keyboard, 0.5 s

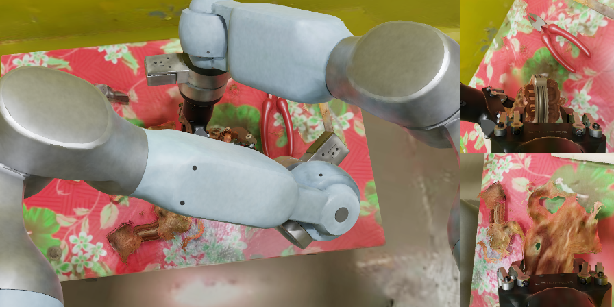R -73 1045 326, -16 92 -36, -20 32 92, 73. L 10 987 311, -33 83 44, 63 54 -56, 54. Camera 1080, 0 95 31, 100 0 0

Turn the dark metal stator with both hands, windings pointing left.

R> a1 f10 q1 x41 L> f11 w1 x41
